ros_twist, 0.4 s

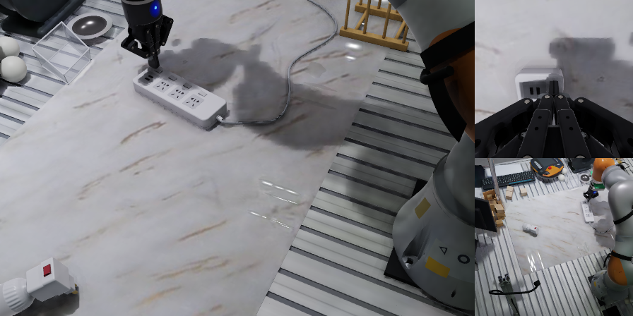R 679 -160 50, 0 0 -100, -21 -98 0, 0. Camera 88 554 743, 33 -58 -74, -89 -45 -4

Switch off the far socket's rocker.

twist: {linear: {x: -0.029, y: 0.007, z: -0.002}, angular: {x: 0.00, y: 0.00, z: 0.00}}
gripper: {position: 0.000}
